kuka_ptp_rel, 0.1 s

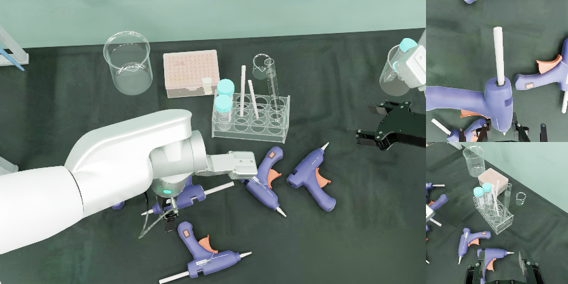R joints 75 72 -75 -105 75 39 17, 501 -184 249, 52 57 -64, 74 -67 0, 51. L joints -94 28 114 -91 -42 68 -40, 427 160 77, 5 14 -99, -96 -26 -9, 30. Camera 68 78 1071, 44 -1 -90, -2 -100 0

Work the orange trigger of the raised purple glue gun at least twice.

R: GRIP(50.4)
L: PTP_REL {A1 0.00, A2 -3.01, A3 2.70, A4 3.39, A5 -0.29, A6 0.01, A7 -1.72}
L: GRIP(0.0)
